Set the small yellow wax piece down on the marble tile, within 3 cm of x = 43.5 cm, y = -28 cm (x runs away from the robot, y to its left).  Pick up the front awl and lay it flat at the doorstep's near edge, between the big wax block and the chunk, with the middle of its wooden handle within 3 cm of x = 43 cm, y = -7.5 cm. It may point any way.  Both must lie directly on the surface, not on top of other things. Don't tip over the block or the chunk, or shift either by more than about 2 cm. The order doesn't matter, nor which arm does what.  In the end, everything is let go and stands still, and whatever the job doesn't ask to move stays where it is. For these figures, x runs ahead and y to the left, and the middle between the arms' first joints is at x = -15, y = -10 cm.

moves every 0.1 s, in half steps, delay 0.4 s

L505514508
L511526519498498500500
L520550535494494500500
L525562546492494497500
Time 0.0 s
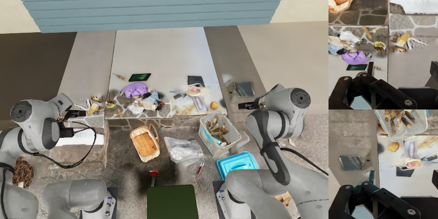C558 R607698378496588548400498496088e600656228 L389698369500587549400501498088e406656218

L532580560488490497489
L535590567484488497489
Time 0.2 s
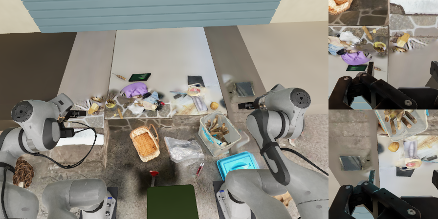C558 R607698378496588548400498496088e600656228 L390699369500587549400501498088e406655219

L541598573480486497480
L539596575480484495490
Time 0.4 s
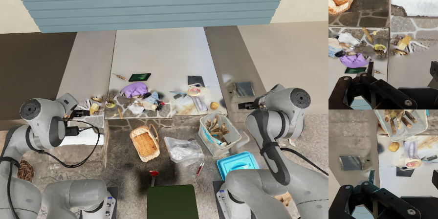C558 R607698378496588548400498496088e600656228 L392705373499589546400502495088e406651224

L537596573478482496480
L539598573478482496490
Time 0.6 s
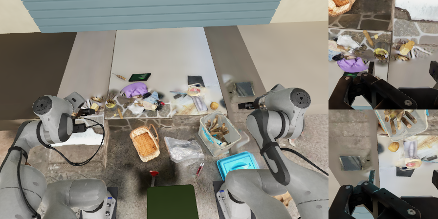C558 R607698378496588548400498496088e600656228 L395714379499591542400503491081e406643234

L539598575478482496481
L535598573478482494490
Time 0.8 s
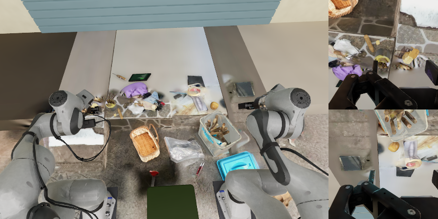C558 R607698378496588548400498496088e600656228 L399725386498594534401503486071e406635249

L533594567480484497485
L532590562482486497493
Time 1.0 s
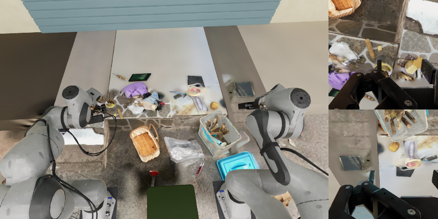C558 R607698378496588548400498496088e600656228 L403736393498596526402503479060e406630266

L526582554486488499494
L524576550486490499500
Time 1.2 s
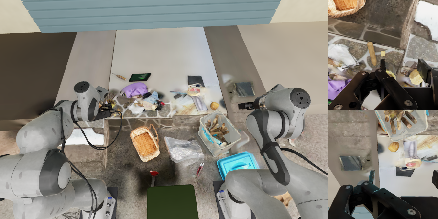C558 R607698378496588548400498496088e600656228 L407747400498598518404503472050e407629284

L523568542490492499500
L521562538492494497500
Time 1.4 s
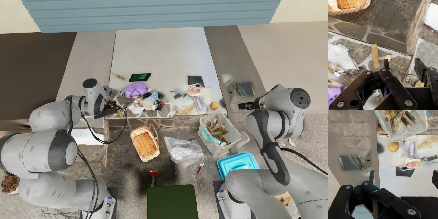C558 R607698378496588548400498496088e600656228 L411757407499599511406502466042e406631299

L514554531
L512548527498498500500
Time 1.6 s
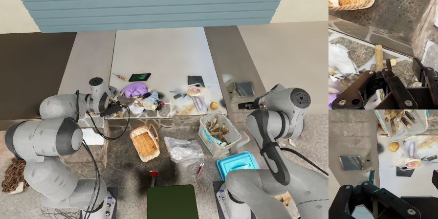C558 R607698378496588548400498496088e600656228 L414766412499600505407501462039e406635311

L512540523
L509534519
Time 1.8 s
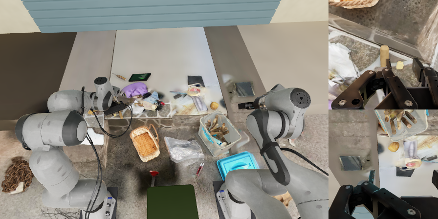C558 R607698378496588548400498496088e600656228 L416774416500600502409500460039e407639320

L503524514
L501518510
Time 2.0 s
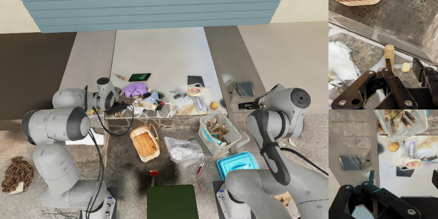C558 R607698378496588548400498496088e600656228 L418779419500600500409501459039e407642326

L502508506
hold
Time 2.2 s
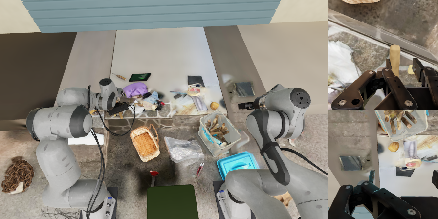C558 R607698378496588548400498496088e600656228 L419784421500600500409500459039e407645329

hold
hold
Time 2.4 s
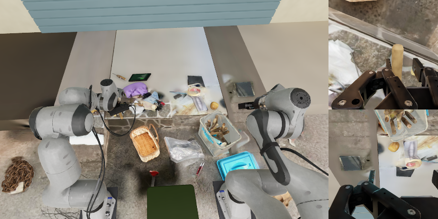C558 R607698378496588548400498496088e600656228 L419786422500600500409500458039e407646331

hold
hold
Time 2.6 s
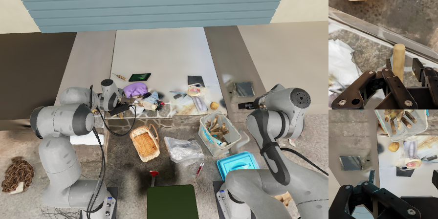C558 R607698378496588548400498496088e600656228 L420787423500600500409500458039e407647332

L500510500
L500520502
L500528502
L500528502
L500518502
L500512502
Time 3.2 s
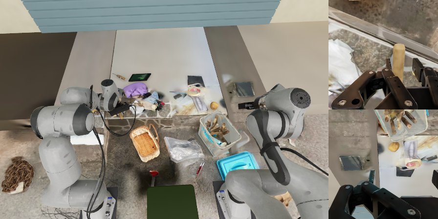C558 R607698378496588548400498496088e600656228 L419787423500600500409500458039e407647332

L500506502500500500461
L500504502500500500461
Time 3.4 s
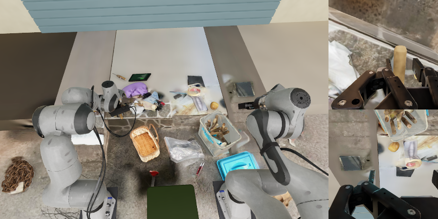C558 R607698378496588548400498496088e600656228 L419791423500600500409500458039e408649334

L502502502500500500464
L502502500500500500473
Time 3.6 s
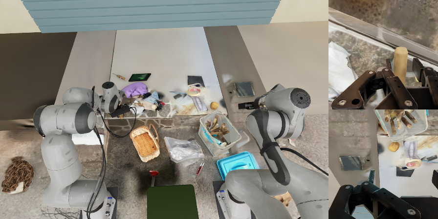C558 R607698378496588548400498496088e600656228 L419792423500600500409500458039e408650335

L500502500500500500480
L500502500500500500480
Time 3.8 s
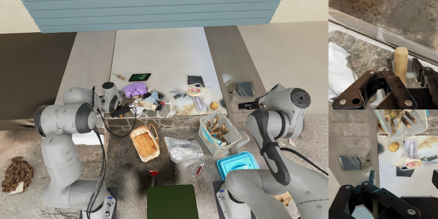C558 R607698378496588548400498496088e600656228 L419793423500600500409500458032e408650335

L500502500500500500480
hold
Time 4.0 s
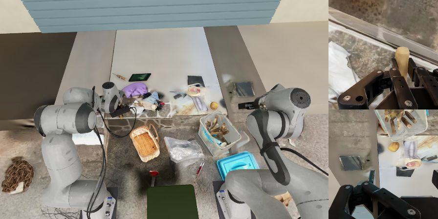C558 R607698378496588548400498496088e600656228 L420793423500600500409500458020e408650335

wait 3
L506486502
L512470505
L516448507
L516436503
L510444501
L506456498
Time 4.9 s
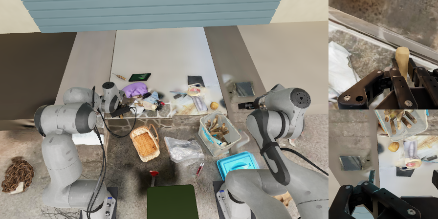C558 R607698378496588548400498496088e600656228 L420792423500600501409500458020e408650335

L504478498
L502490498
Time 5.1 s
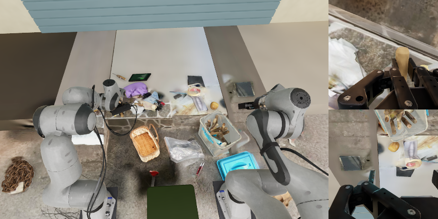C558 R607698378496588548400498496088e600656228 L422786424500600501409500459020e408648333

L502498498
L502496498
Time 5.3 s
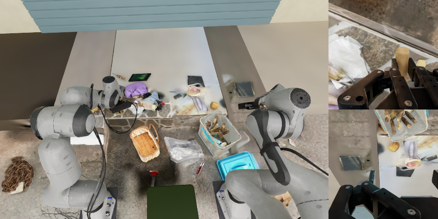C558 R607698378496588548400498496088e600656228 L422781425500600501409500458020e409646330

L502496500
L502496500
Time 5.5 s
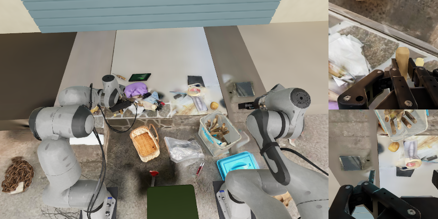C558 R607698378496588548400498496088e600656228 L422779425499600500409500458020e409645329

L502496500
L502496498
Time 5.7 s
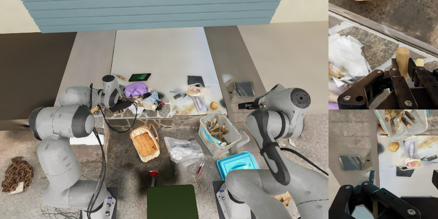C558 R607698378496588548400498496088e600656228 L422780424500600500409500458020e409645329

hold
hold
hold
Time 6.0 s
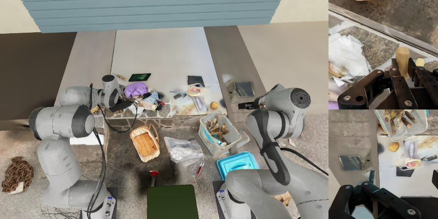C558 R607698378496588548400498496088e600656228 L423779425500600500409500458020e409645329

hold
hold
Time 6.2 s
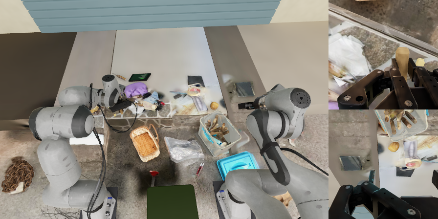C558 R607698378496588548400498496088e600656228 L423779425500600500409500458020e409645329

L512488501500494500490
L524476502500490500490
L552462502498482500490
L568458501498474500490
L594464503500460502490
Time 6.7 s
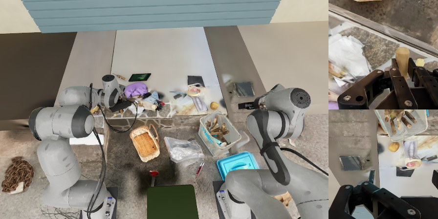C558 R607698378496588548400498496088e600656228 L423779424500600500409500458020e409645329

L608470504500448502490
L614484504500446502490
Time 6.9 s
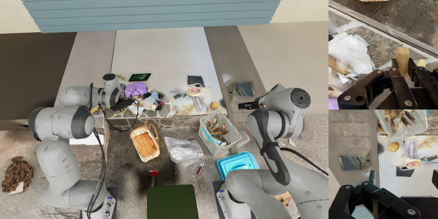C558 R607698378496588548400498496088e600656228 L426776425500600500412501453020e410644328

L606494508500444502490
L600504509500444502490
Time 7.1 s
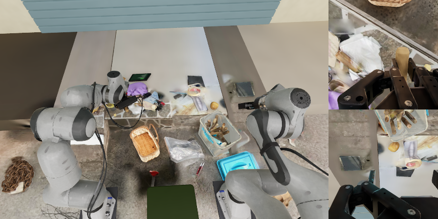C558 R607698378496588548400498496088e600656228 L435771425501600500418501443020e412643326

L606504510500444502490
L610504508500444502490
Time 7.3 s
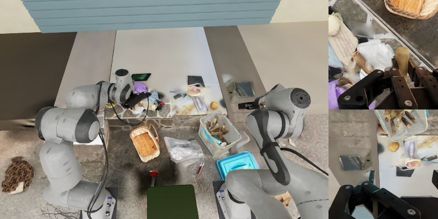C558 R607698378496588548400498496088e600656228 L447768425501600500431501427020e416643326

L608504508500446502490
L596524509500456500490
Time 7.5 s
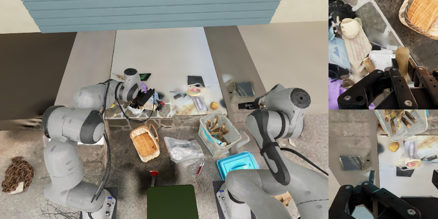C558 R607698378496588548400498496088e600656228 L459768425500600500448500414020e421645327

L584540508500462500490
L556560508500472502490
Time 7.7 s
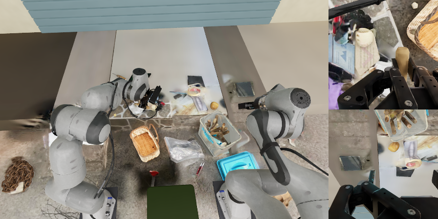C558 R607698378496588548400498496088e600656228 L470768426500600500468500405020e426648329

L541566509500484502490
L520562507500492500490
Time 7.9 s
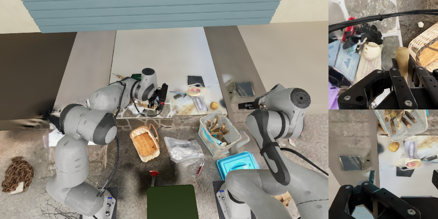C558 R607698378496588548400498496088e600656228 L482769426500600500487500401020e431651331

L510556507
L502544504
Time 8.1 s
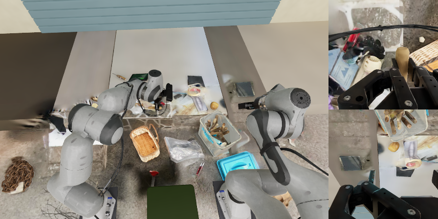C558 R607698378496588548400498496088e600656228 L490774426500600500499500400020e436656333

L504538502
L504528502
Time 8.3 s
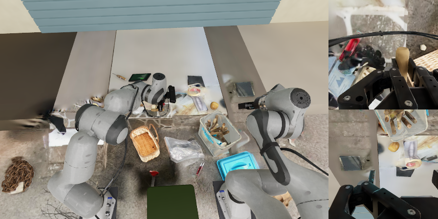C558 R607698378496588548400498496088e600656228 L493781426500600499504499400020e439660336

L502522502
L502508502
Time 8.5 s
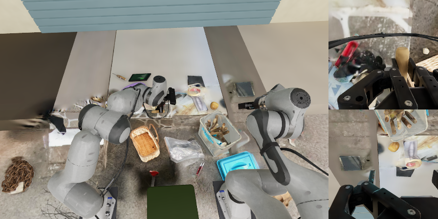C558 R607698378496588548400498496088e600656228 L494787427500600499505499400020e440663337

hold
hold
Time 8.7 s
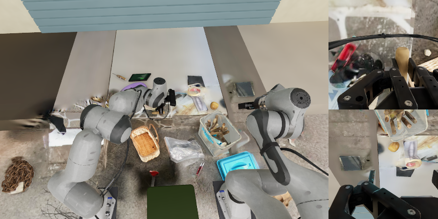C558 R607698378496588548400498496088e600656228 L494790427500600499505499400020e441665338

hold
hold
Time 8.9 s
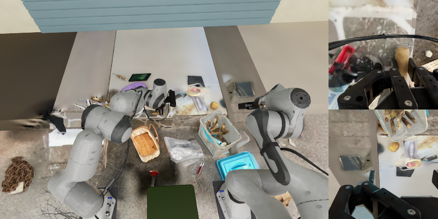C558 R607698378496588548400498496088e600656228 L494792427500600499505499400020e441666339

L500502502502500502514
L500502502500500502513
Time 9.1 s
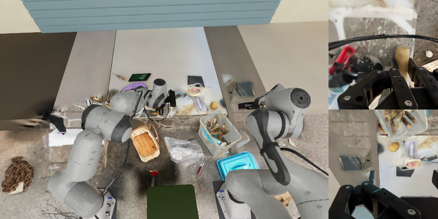C558 R607698378496588548400498496088e600656228 L494792427501600499505499400020e441666339

L500500502500500500513
L498500500500500500507
hold
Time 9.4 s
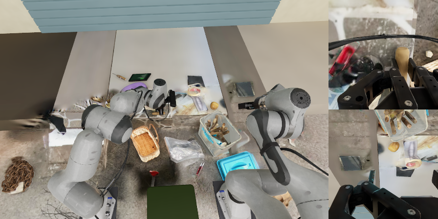C558 R607698378496588548400498496088e600656228 L494792427500600499505499400020e441666339

hold
hold
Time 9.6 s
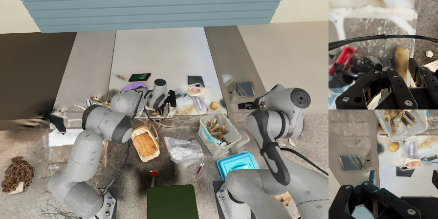C558 R607698378496588548400498496088e600656228 L494792427500600500505500400030e442667339

hold
hold
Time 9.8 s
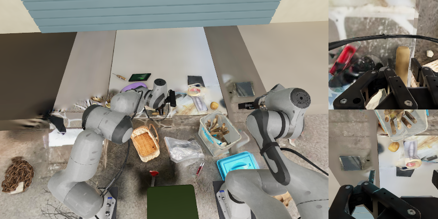C558 R607698378496588548400498496088e600656228 L494792427500600500505500400033e442667339

hold
hold
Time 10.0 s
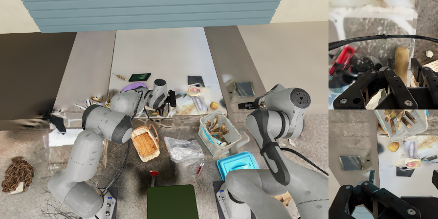C558 R607698378496588548400498496088e600656228 L494792427500600500505500400033e442666339

L500484500
L500468500
L490440499
L478428496
L438436496500510502500
L406454493502522504500
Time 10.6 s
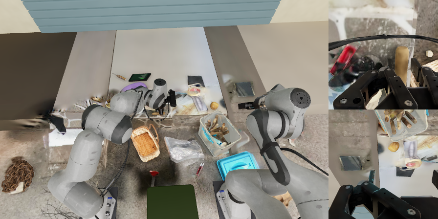C558 R607698378496588548400498496088e600656228 L494790427500600500505500400033e441665338

L386484494506536506500
L390496494508550507500
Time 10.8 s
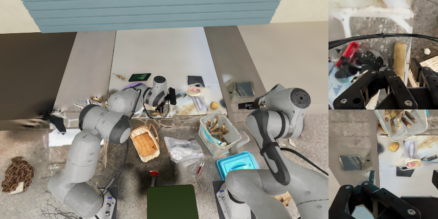C558 R607698378496588548400498496088e600656228 L493784427500600500505500400033e440662336

L404504491507554509507
L410502496507552509507
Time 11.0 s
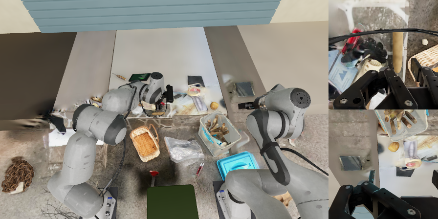C558 R607698378496588548400498496088e600656228 L486777427499600500499500400033e436656333

L416500496507552509508
L418500494507552509500
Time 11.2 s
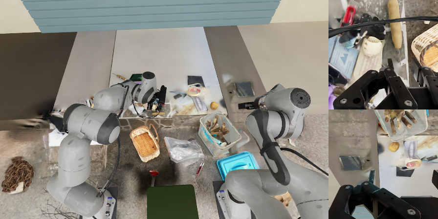C558 R607698378496588548400498496088e600656228 L473775427496600503483502402033e431652331

L418500496507552509500
L418500496507552509500
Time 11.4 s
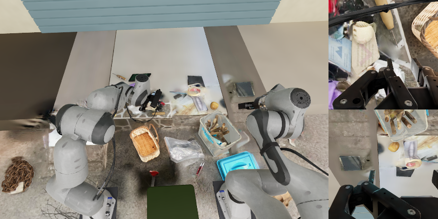C558 R607698378496588548400498496088e600656228 L463776426494600507463504407037e427648329

L414504496508554507500
L412506496508554507500
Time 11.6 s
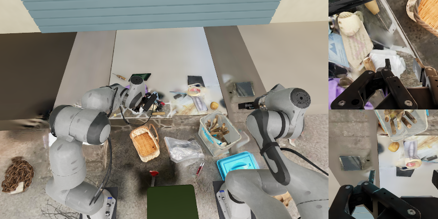C558 R607698378496588548400498496088e600656228 L454776426492599511445505417041e424646327

L414514496508548507500
L418520496505544508500
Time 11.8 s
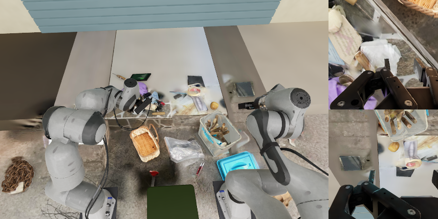C558 R607698378496588548400498496088e600656228 L445776425491598515429504430043e420644325

L430528497506536506500
L436530499504528504500
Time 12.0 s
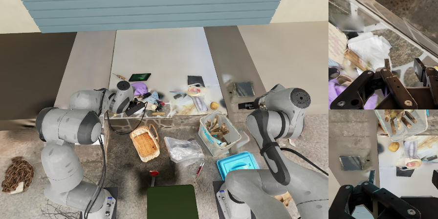C558 R607698378496588548400498496088e600656228 L436776425492598519416504446043e416642324

L450532500502518502500
L456532501502510500500
